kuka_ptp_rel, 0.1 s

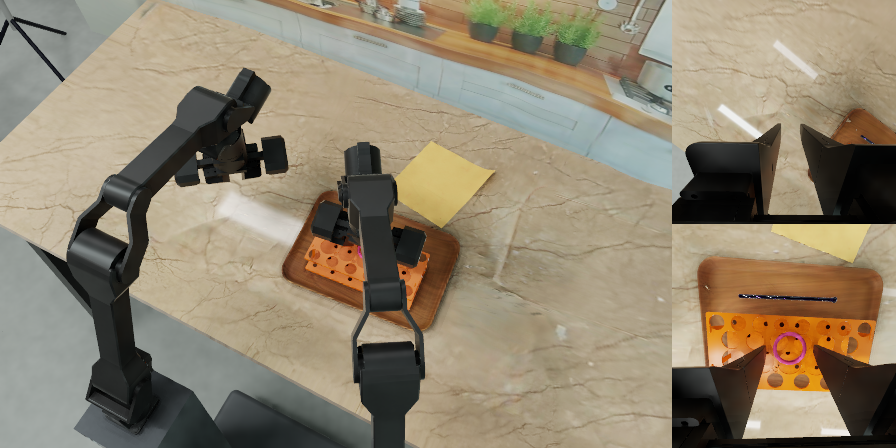R joints 30 125 109 -63 5 23, 413 -6 77, 21 2 -98, 11 -99 0, 55. L joints 0 109 98 -68 -9 -36, 404 256 137, 20 16 -97, 60 -80 -1, 22. Camera -89 -191 1036, 46 23 -86, 45 -89 0

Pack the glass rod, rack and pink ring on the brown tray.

R: PTP_REL {A1 0.02, A2 -0.33, A3 0.54, A4 -0.92, A5 0.01, A6 0.03}
R: GRIP(53.9)
L: GRIP(23.0)
